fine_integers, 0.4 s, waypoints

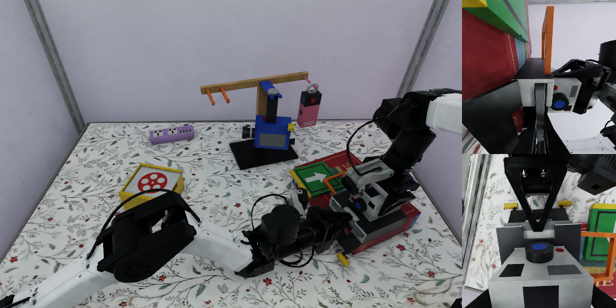R 278 -307 125, -9 23 -97, 92 39 1, 70. L 252 -251 91, 39 -92 2, -1 1 100, 9. Camera -166 0 647, 76 2 -65, 1 -100 -1
27781,-30699,12522,-16174,-24380,-2152,7025,25231,-25102,9147,15317,3039,3153,887

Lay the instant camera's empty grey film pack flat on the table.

27859,-30764,11622,-16023,-24303,-1806,5608,24494,-23083,9247,15436,3163,3085,0
